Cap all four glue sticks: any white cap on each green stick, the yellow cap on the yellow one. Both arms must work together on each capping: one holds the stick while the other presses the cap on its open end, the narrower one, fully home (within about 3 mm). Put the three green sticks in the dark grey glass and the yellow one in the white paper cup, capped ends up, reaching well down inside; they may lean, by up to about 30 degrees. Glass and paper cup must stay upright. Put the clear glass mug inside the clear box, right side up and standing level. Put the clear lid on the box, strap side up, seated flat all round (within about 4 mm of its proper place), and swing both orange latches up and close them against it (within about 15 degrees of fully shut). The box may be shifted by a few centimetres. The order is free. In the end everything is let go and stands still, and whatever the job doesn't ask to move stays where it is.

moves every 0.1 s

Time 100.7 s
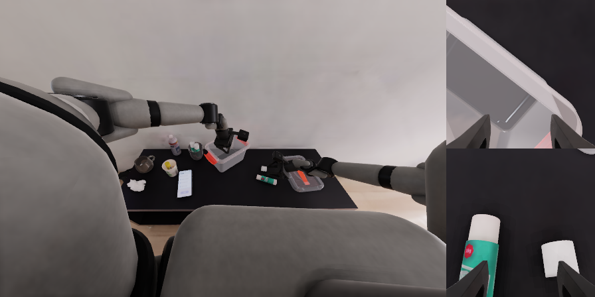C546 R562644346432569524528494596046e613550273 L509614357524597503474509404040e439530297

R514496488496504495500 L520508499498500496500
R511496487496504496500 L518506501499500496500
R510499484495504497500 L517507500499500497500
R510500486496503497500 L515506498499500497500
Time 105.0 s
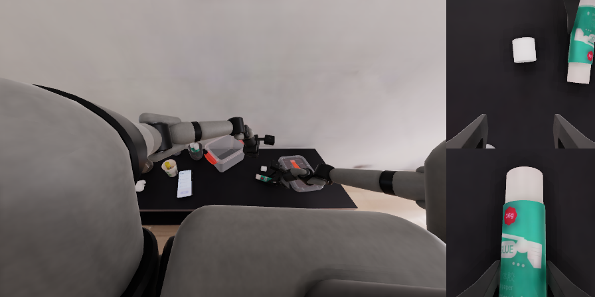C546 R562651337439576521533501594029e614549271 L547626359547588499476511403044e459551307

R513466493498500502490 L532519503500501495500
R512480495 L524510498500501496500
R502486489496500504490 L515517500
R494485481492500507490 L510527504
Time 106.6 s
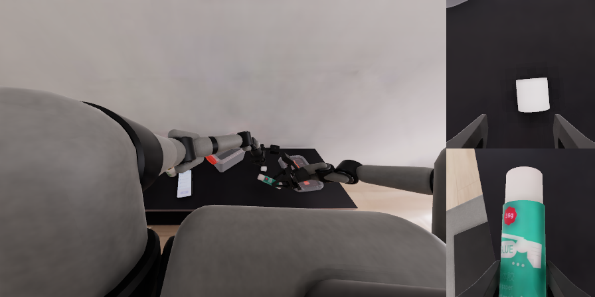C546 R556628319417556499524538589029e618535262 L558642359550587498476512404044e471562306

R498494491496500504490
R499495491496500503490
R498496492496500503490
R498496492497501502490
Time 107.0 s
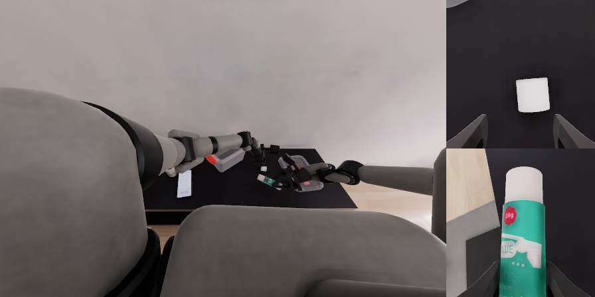C546 R554626317415552497522542588029e619534262 L558642359550587498476512404044e471562306

R499496493497501502490
R499496493497501502490
R500498495497500502490
R501499495
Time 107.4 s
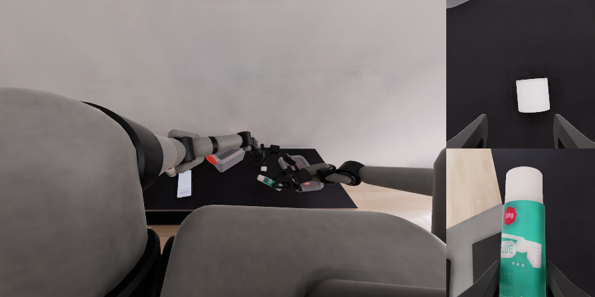C546 R554625316414550496521544587029e619534261 L558642359550587498476512404044e471562306

R501500497
R500499498
R500499498
R500500497
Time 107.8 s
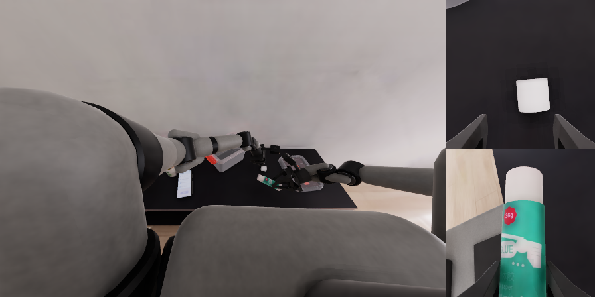C546 R553625316413550495521544587029e619534261 L558641359550587498476512404044e471562306

R501500497
R501500498
hold
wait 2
L504514496500496500500
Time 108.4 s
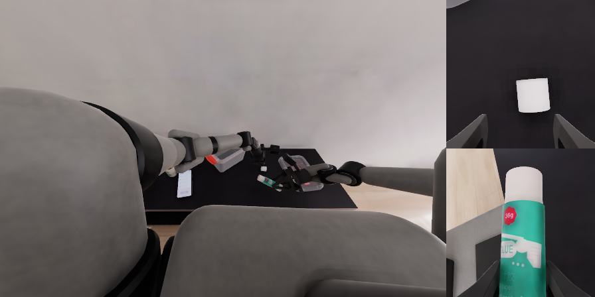C546 R554625315413550495521545587029e619534261 L558641359550586500477513404044e472563306

L509527493500492500500
L508528489498493500500
L505524490498497500500
L503520497
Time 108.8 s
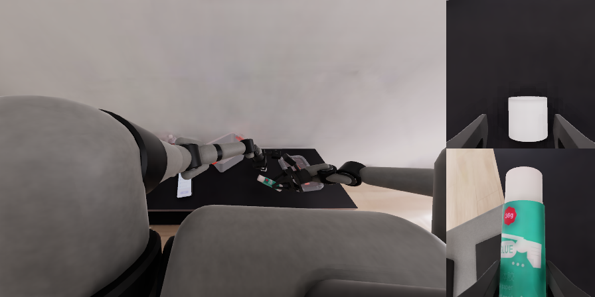C546 R554625315413550495521545587029e619534261 L561650358551586503484513402044e475567305

L504516498
L504511496
L502505497499500500460
L500503498499500500460
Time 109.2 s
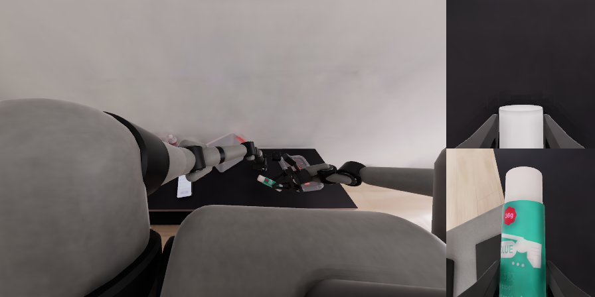C546 R554625315413550495521545587029e619534261 L562653357551586503484513402028e477569304

L499503499499500500472
L499503498499500500475
L499503497499500500475
L499503497499500500475
L494489497
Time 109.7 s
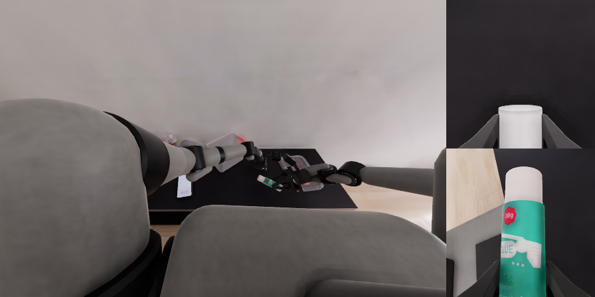C546 R554625315413550495521545587029e619534261 L562652357551586503484513402027e477568304

L490475496
L485465500
L485475504
L482479498500500503490
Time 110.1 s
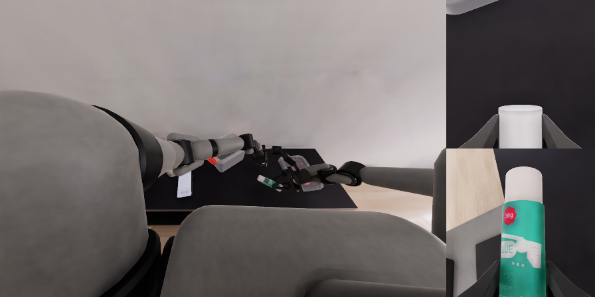C546 R554625315413550495521545587029e619534261 L559641357552585503484514402027e469563306

L480477489499501504490
L476471489499502504490
L482479496500501503490
L479483493500501504490
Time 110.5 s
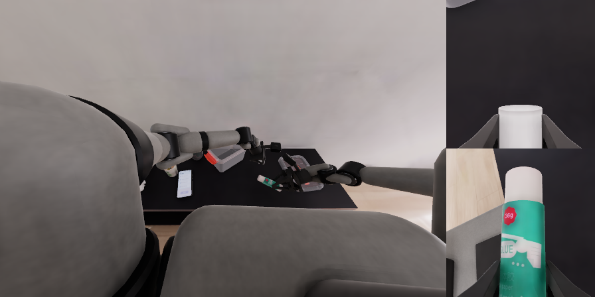C546 R554625315413550495521545587029e619534261 L553631353549587502482513403027e460557306

L476483483499502505490
L472479480499503505490
L478484490500501504490
L477486489499501505490
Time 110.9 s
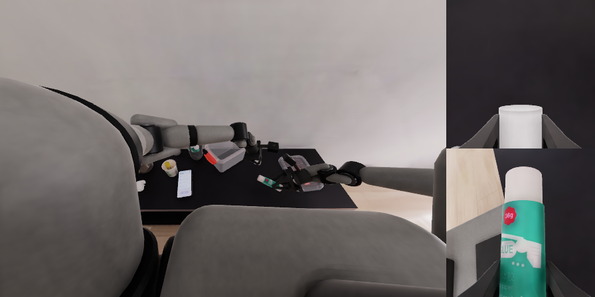C546 R554625315413550495521545587029e619534261 L545625347544590501478512403027e452549304

L475483483499502505490
L471478482499503506490
L477485490499502505490
L475488491499502505490e483485491
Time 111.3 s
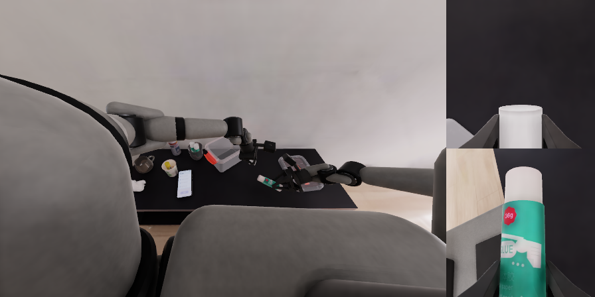C546 R554625315413550495521545587029e619534261 L537618341539592499474510404027e446541302

L470486487499503505490e480482488
L465484487500503506490
L473488494500501505490
L473491495499502505490
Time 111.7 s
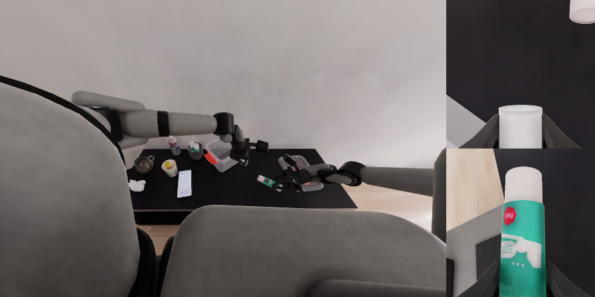C546 R554625315413550495521545587029e619534261 L526614338534594498471508405027e439536298

L467493494499504506490
L459492495500504508490
L470493499500502506490
L472495500500502505490
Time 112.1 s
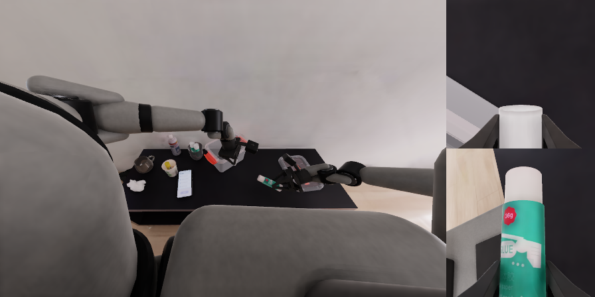C546 R554625315413550495521545587029e619534261 L514611336526597495466505406027e434528293

L467497500500504506490
L458498501499503507490
L470497503500502505490
L489503497500501504490
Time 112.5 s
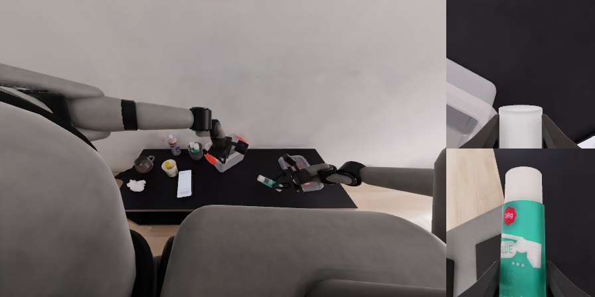C546 R554625315413550495521545587029e619534261 L503611337519598495461503408027e431524289

L502509491499502504490
R486498504498500502490 L505506492499502503490
R471496508496500504490 L503501498
R461494511496499506490
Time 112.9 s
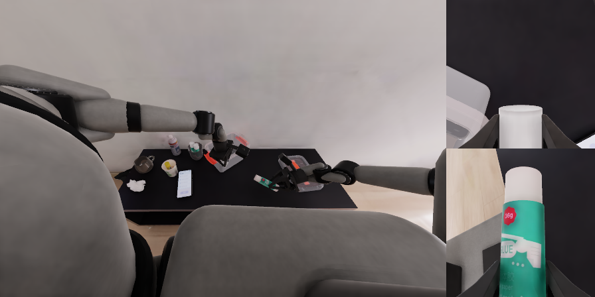C546 R548625316412547493520551584029e618536263 L504613335517598494460501409027e432524290

R459492513497499506490
R462493514497500505490
R465494512497500505490
R476496509499500504490
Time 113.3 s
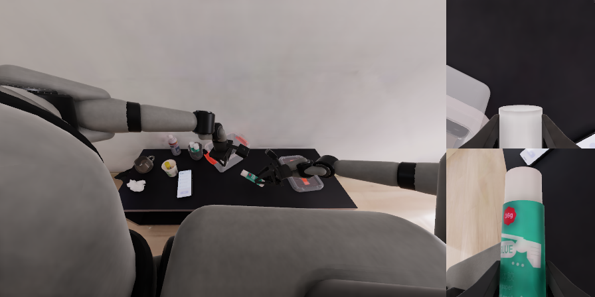C546 R534622320409539490515556581029e616541269 L504613335516598494460501409027e432524290

R480497509499500503490
R483499508498500502490
R481497508499500503490
R483496507
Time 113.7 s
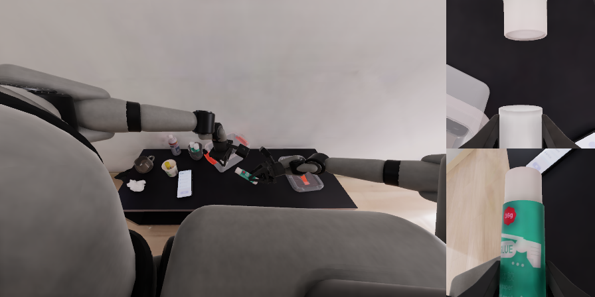C546 R528621322407536488512559580029e614544272 L503613335516598494460501409027e432524290

R488498507499501501490
R490498507
R491498507500500501490
R492498506
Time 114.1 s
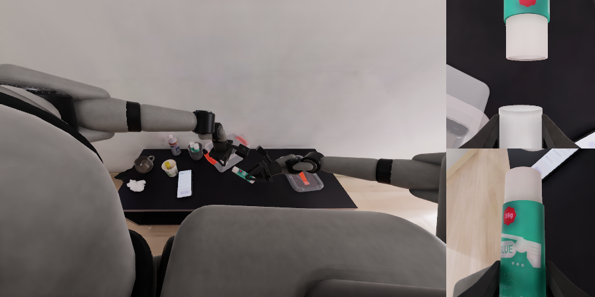C546 R525621323407535487512560579029e613546274 L503613335516599494460501409027e432524290

R492498505500501502490
R492498505
R492499505
R494498505
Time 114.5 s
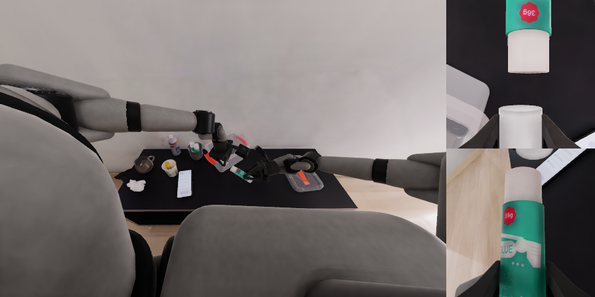C546 R523620323407533487511561578029e612547275 L503613335516599494460501409027e432524290

R496498505
R497499504
R497499504
R497499504
R497499504
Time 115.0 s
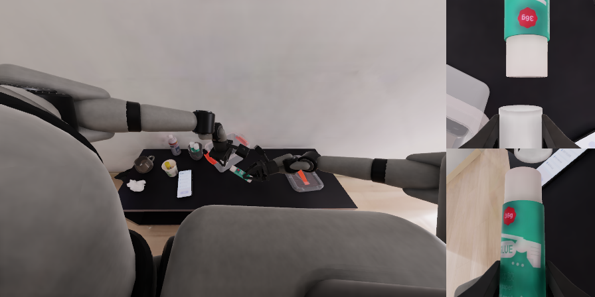C546 R523620324407534488511561579029e612547275 L503613335516599494460501409027e432524290

R498499503
hold
hold
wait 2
L502497498
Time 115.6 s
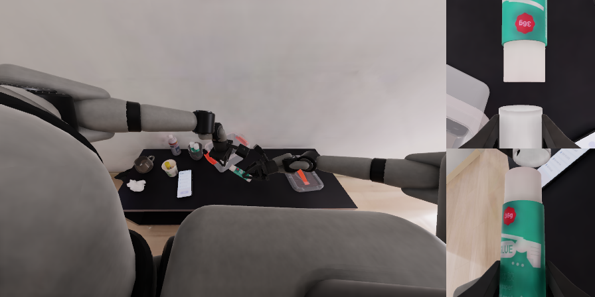C546 R522620324406533488511560579029e612547275 L503613335516599494460501408027e432524290

L504494495
L507496494
L508500495
L508503496
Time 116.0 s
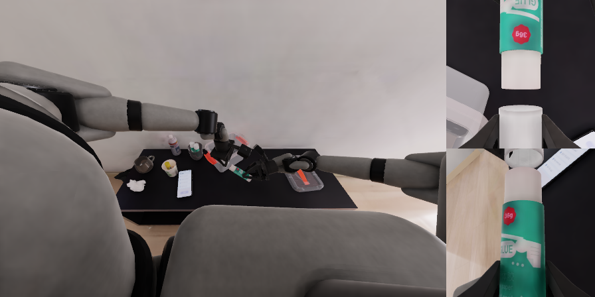C546 R522620324406533488512560579029e612547275 L505612334515599494460501409027e433523290

L509503496
L506502497
L506503497
L507503497
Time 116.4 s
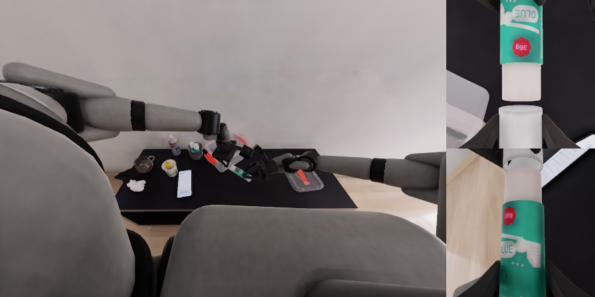C546 R522620324406533488512560579029e612547275 L507612333514599494459500409027e434524291

L506503497
L507503497
L507503497
L507503497
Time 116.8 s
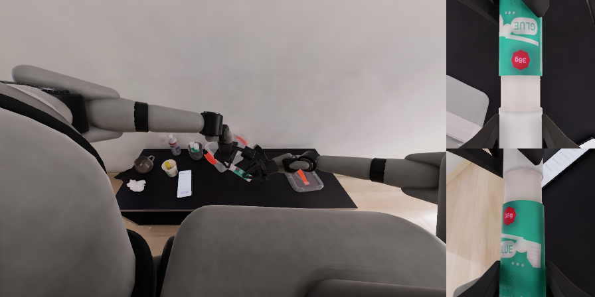C546 R522620325406533488512560579029e612547275 L508613332514599494459500409027e434525292

L504501498
L503501498
L503501498
L503501499
L503501499
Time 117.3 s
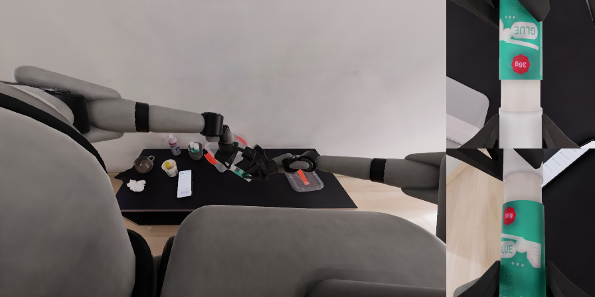C546 R522620325406533488512560579029e612547275 L509613332515599494459500409027e434525292

L502500499
hold
hold
hold
L504501498
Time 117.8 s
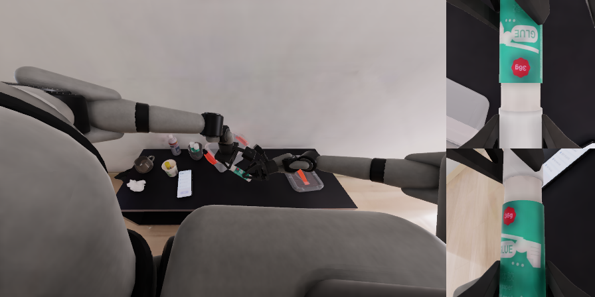C546 R522620325406533488512560579029e612547275 L509613332515599494460501408027e434525292

L507503497
L510504496
L511504495
L507503497500500500514
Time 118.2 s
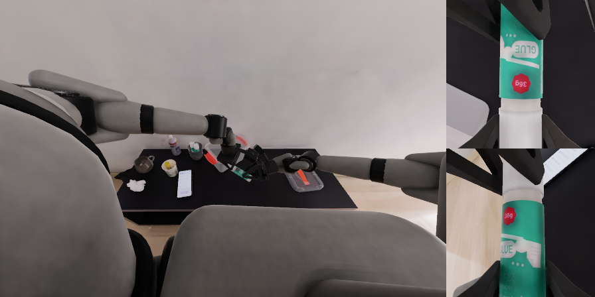C546 R522620325407534488512560579029e612547275 L511614331515599494460501408027e436526294

L505501497500500499514
L504501497500501499513
hold
L498501502
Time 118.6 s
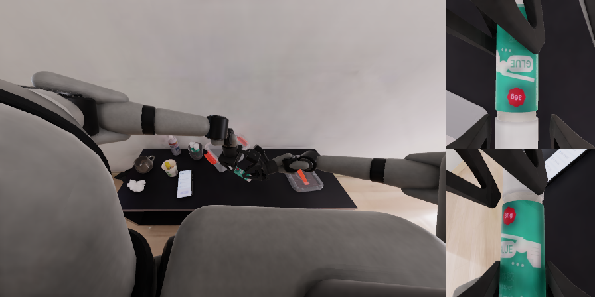C546 R523620325407534488512560579029e612547275 L513615330516598494460501408039e435527293

L498501503
L498501502
L499500501497500493500
L499500501494500486500
L493502503493498484500
L491503503493497484500
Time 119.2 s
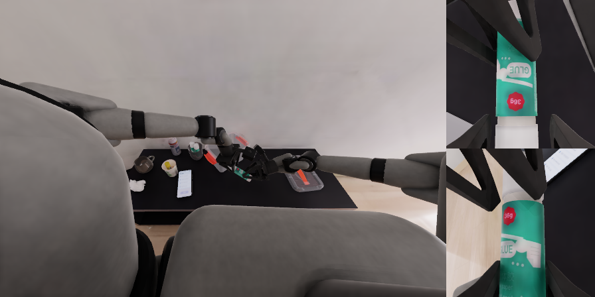C546 R523620325407534488512560579029e612547275 L514614329531594487458501409039e431530291

L494502501492498484500
L494502502492498484500
L493502501492499484500
L493503499491499484500
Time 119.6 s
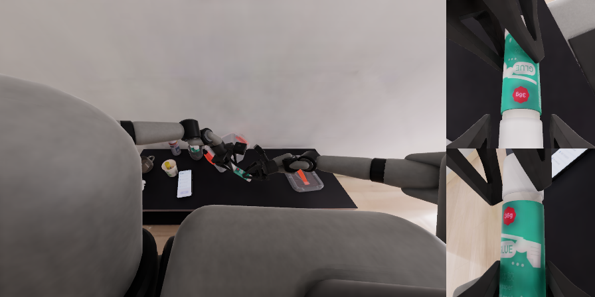C546 R523620325407534488512560579029e612547275 L513614330556580477459502409039e426536286

L493503499491499484500
L494502498492500484500
L494502498492500484500
L494502499491500484500
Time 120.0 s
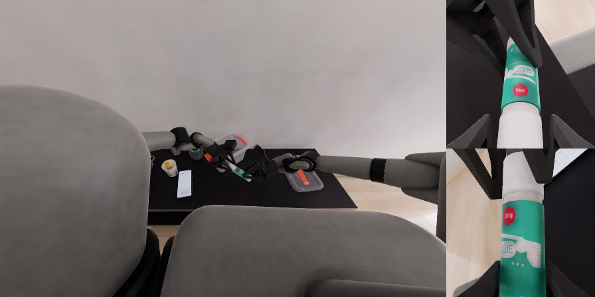C546 R523620325407534488512560579029e612547275 L512614330573561469460502408039e424542285

L495503499494500491462
L497503498498500498462
L500499498500501500474
L500498499500501500474
L500498499500501499474
L503499497
L505501496
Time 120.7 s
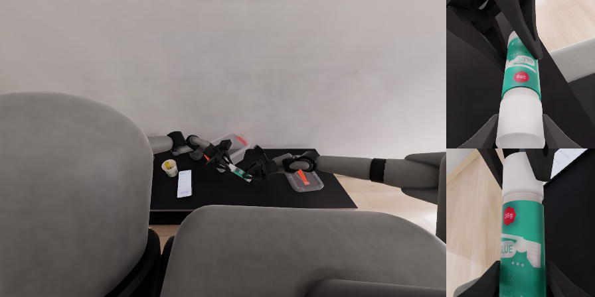C546 R522620324407534488512561579029e612547275 L511615331576557468461500408027e423545284

L507501496
L506500497
L508500496
L509502496
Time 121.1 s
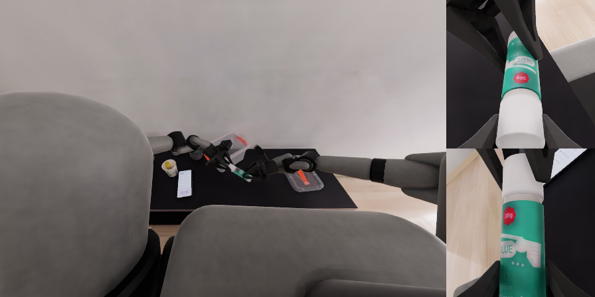C546 R522620324407534488512561579029e612547275 L511615331576558469461501408027e423545284

L511502495
L511502494
L510501494
L509500494
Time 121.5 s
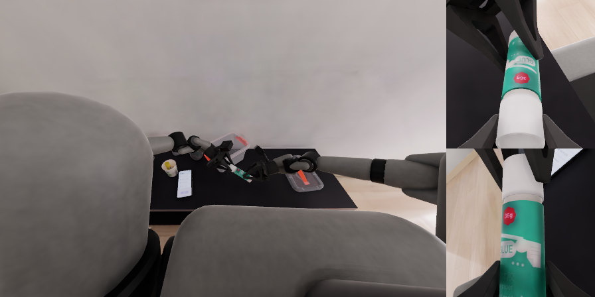C546 R523621324407534488512561578029e612547275 L512616331575558469462501408027e424546284

L509500494
R498499500 L509500494
R498499500 L508500494
R498499500 L508500494
R498499499 L508500494
R498499500 L509500494
R498499500 L508500494
R498499500 L508500495
R498499500 L508500495
R498498500 L508499494
R498499500 L508499495
R497498500 L508499495
R495497501 L508500494
R495497501 L508499495
R496498502 L506499497
R496498502 L505498497
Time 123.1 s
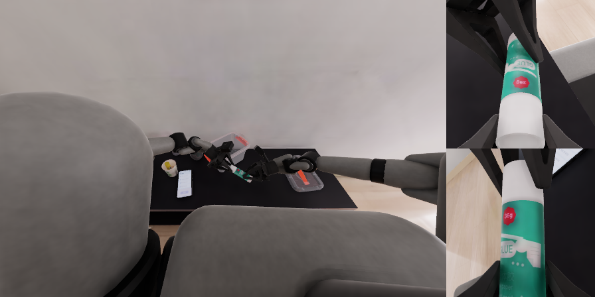C546 R523621324407534488512561578029e612547275 L512617330575558469461500408027e424546284

R496498502 L506498497
R496497502 L506498497
R496497502 L505498497
R496498502 L506498497
R496498502 L505498497
R496498502 L505498497
R496497502 L506498497
R496497502 L506498497
R496498502 L505498497
R496498502 L505498497
R496497502500500501521 L504498498
R496497502500500501521 L503497498
R496498502500500501519 L502497499
L494498504
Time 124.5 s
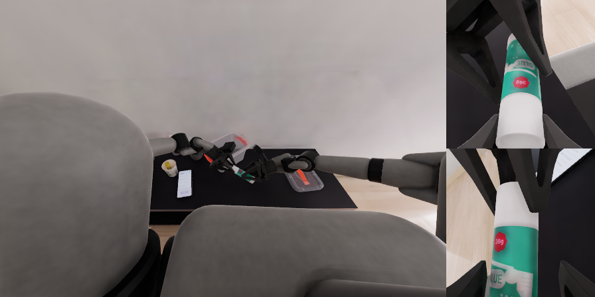C546 R521620325406533488511561578048e612548275 L515616329576556467460501408027e424546285

R502501500 L491499505
L490499505
R516497503502498499500 L477495509500499504490
R529493505503497498500 L464491514500498506490
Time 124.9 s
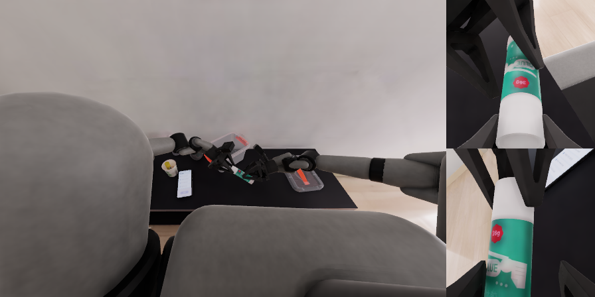C546 R524619325407533487510561579048e612547275 L512615328575556466459499409027e423545284

R537491508504496498500 L457487519502497507490
R525495506503497499500 L470491516502497504490
R517499503505494498500 L476486516501496508490
R516501501508490497500 L477478519501495513490
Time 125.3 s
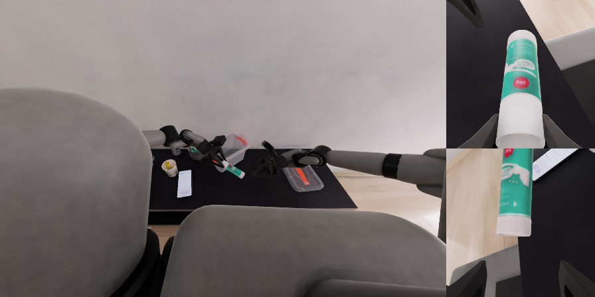C546 R533618327409537483506555583048e613543274 L503611334571563469463496407027e422539282

R517500504508490497500 L476472523503495514490
R516500505508490497500 L477470524504495513490
R515501504509489497500 L476472522503494514490
R513500504508490497500 L476472521502494513490
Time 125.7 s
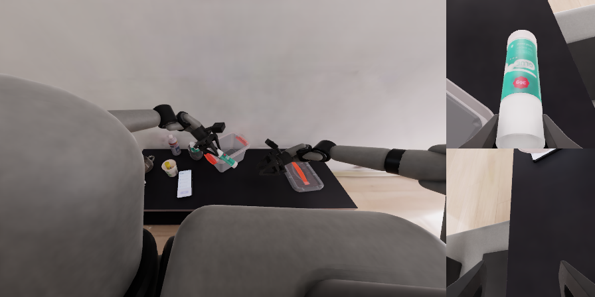C546 R540618329414544476498545589048e613542274 L496601341561576476470494405027e422529281

R514500504509489497500 L476472523503495514490
R516501504510487496500 L474473524503494515490
R514501503508490497500 L478476522503495513490
R514501504508489497500 L479477524503495514490
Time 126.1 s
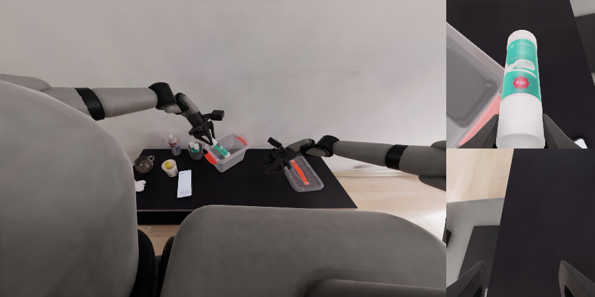C546 R546618331420552470487534593048e613541275 L490592348547586481477492403027e424522281

R518502503510486496500 L474480526503493517490
R513501503507491497500 L480484520503495512490
R513500503507490497500 L480488520503495512490
R518502503510486495500 L474492525502493516490
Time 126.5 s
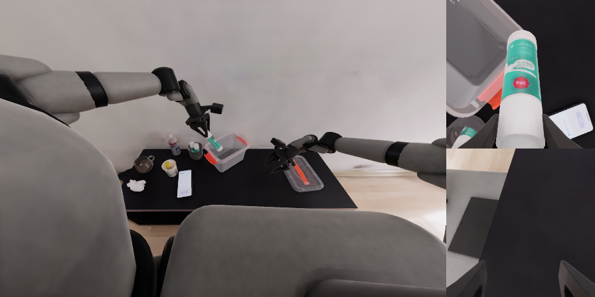C546 R553619332428560465474524594048e612541276 L483589356531594487485492401027e427519284

R523502507512485494500 L470495530503492519490
R522501507512485495500 L473497529503493519490
R522503505511485495500 L474506526503493519490
R522503504511484495500 L473510526503492518490
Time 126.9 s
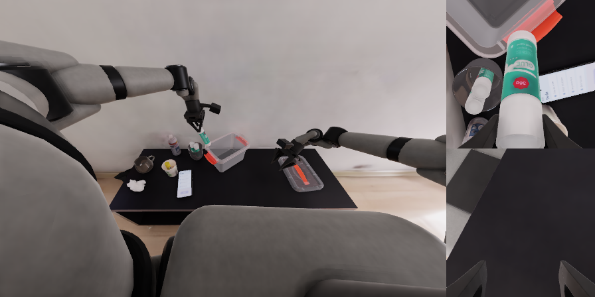C546 R562619335440571463457510590048e612541278 L473591367506600494496494400027e434518291

R513502502507490496500 L482505517502495511490
R513502503506491496500 L483505518502495511490
R518504503509488496500 L476509523502493515490
R514502503507490497500 L481508517501494511490
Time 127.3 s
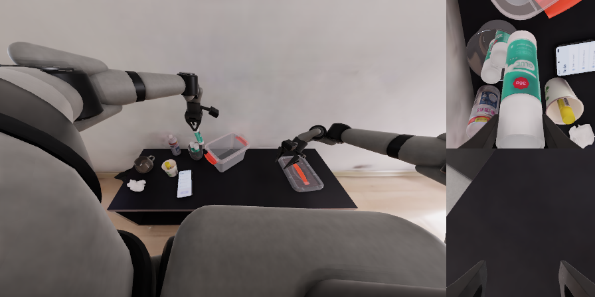C546 R568619338449578465445502584048e611541279 L466596375489599497503497400027e440521297

R515503502506490496500 L483509516501495511490
R519504503509487495500 L476512521502493516490
R514502504507491496500 L481510515502494512490
R515503503507491496500 L494504504500497503490
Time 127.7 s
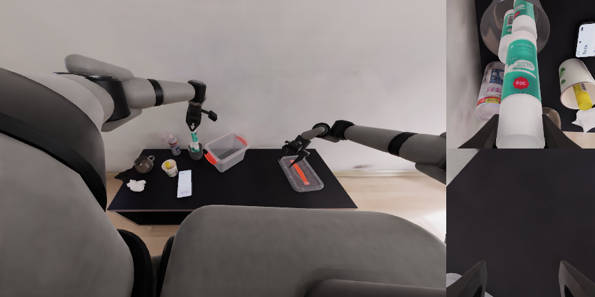C546 R574620339458585467434497575048e611540279 L461601381475597498509500400027e447524301

R519504504510486495500 L495497501
R523503507512485495500 L492495502e503493500
R522504506511486495500e497497504 L493495502e504493500
R521505506511486495500e498498503 L493493505
